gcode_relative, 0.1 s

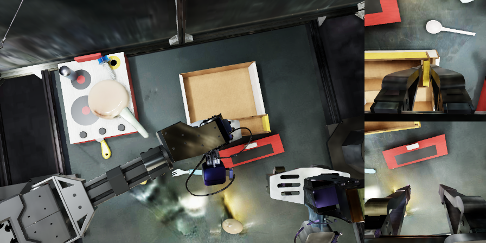R 12 -168 198, 3 -2 -100, -16 -99 2, 41. L 139 -2 109, 0 2 -100, 3 100 2, 8. Camera 131 54 767, 7 -2 -100, -19 -98 0

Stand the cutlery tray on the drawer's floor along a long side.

T1 G91 G1 X0.0 Y0.0 Z0.0 A0.0 B0.0 C0.0 S40.0
T2 G91 G1 X10.0 Y-0.5 Z-0.6 A0.0 B0.0 C0.0 S0.0
